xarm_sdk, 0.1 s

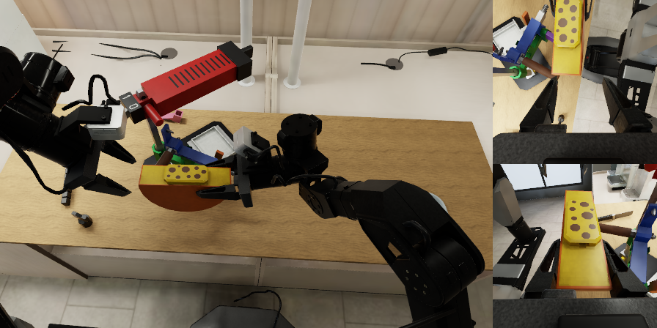R 323 92 252, -16 98 -12, 98 14 -14, 46. L 291 208 315, 5 -55 -83, -98 -18 5, 57. Camera 40 -6 774, 53 4 -85, 7 -100 0
right.set_servo_cartesian([322.7, 91.8, 251.9, -129.4, -79.5, 47.9])
right.set_gripper_position(432)
left.set_servo_cartesian([291.0, 208.1, 314.7, 176.2, -33.2, -77.8])
left.set_gripper_position(527)

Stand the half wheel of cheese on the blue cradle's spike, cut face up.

right.set_servo_cartesian([328.0, 60.7, 250.5, -123.0, -75.8, 41.1])
right.set_gripper_position(334)
left.set_servo_cartesian([291.0, 208.2, 314.7, 176.3, -33.2, -77.8])
left.set_gripper_position(530)
